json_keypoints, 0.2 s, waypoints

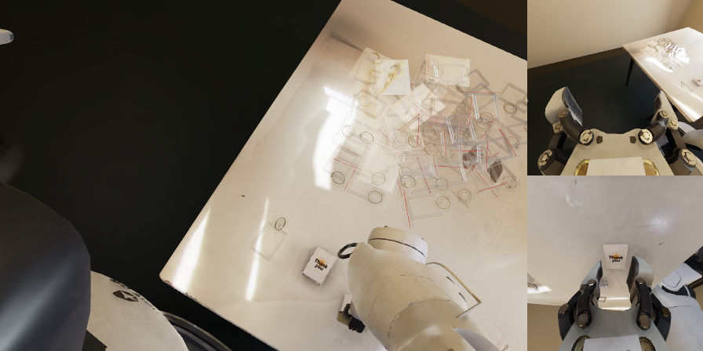R 346 -222 22, 0 0 -100, -96 -27 0, 44. L 354 458 309, 90 -34 -28, -35 -94 2, 126. Camera 115 -188 962, 33 23 -92, 57 -82 0
{"right": {"points": [345.3, -222.2, 141.6, 376.5, -213.6, 21.7, 315.1, -230.6, 21.4]}, "left": {"points": [246.4, 499.1, 341.9, 328.8, 389.8, 310.3, 379.7, 526.8, 307.1]}}

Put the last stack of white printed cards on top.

{"right": {"points": [346.1, -226.4, 131.8, 374.2, -218.3, 11.9, 318.6, -234.5, 11.7]}}
